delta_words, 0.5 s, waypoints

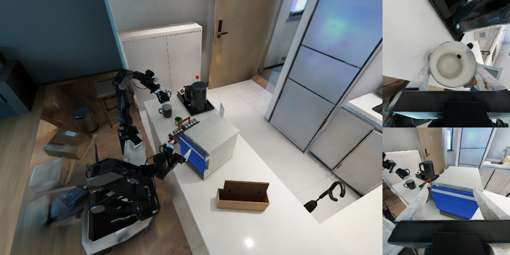R -54 729 597, 49 0 87, 87 3 -49, 101. L -253 858 1278, 70 71 6, 68 -65 -33, 91. Camera 1055, 0 70 71, 100 0 0

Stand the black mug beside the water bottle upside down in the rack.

R right 14 up 27 away 56 tipaway 5 ccw 6 tipleft 5 L right 7 up 17 near 14 tipnear 7 ccw 3 tipright 3 close 41
